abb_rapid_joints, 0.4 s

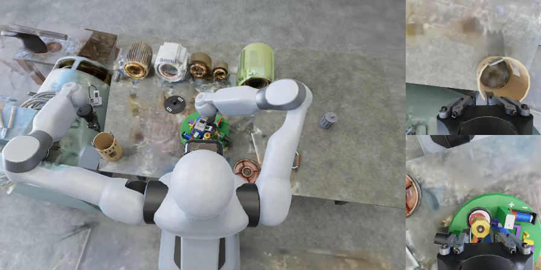R joints 60 79 -103 100 25 0 -57, 421 -22 165, 4 -2 -100, 34 94 -1, 34. L joints -79 -20 129 -83 -22 14 69, 424 530 182, 0 0 -100, -97 -24 0, 16. Camera -170 2 1291, 46 0 -89, 2 -100 1
T_ROB_R: MoveAbsJ [59.8,79.3,-102.6,99.9,25.4,0.1,-56.6], vmax, fine, tool0;
T_ROB_R: g_MoveTo 34.3;
T_ROB_L: MoveAbsJ [-78.9,-19.7,129.3,-83.4,-22.4,14.0,68.9], vmax, fine, tool0;
T_ROB_L: g_MoveTo 16.1;

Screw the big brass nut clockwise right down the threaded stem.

T_ROB_R: MoveAbsJ [56.4,76.3,-98.7,99.4,55.5,-40.2,-47.7], vmax, fine, tool0;
T_ROB_R: g_MoveTo 0.0;
